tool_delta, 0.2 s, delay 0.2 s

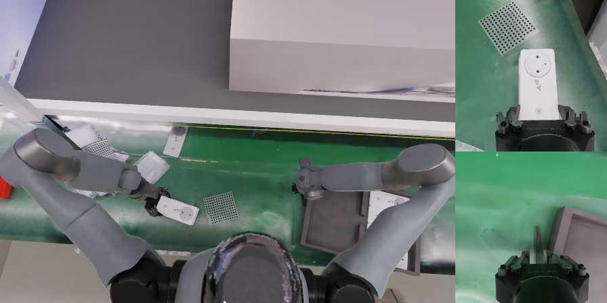R 309 1254 340, 14 98 14, 99 -14 2, 27. L -236 1240 273, 30 95 -10, -34 1 -94, 71. Camera 1279, 0 92 38, 100 -1 0

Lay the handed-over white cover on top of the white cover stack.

R501499508500501500499 L498498511500500500485
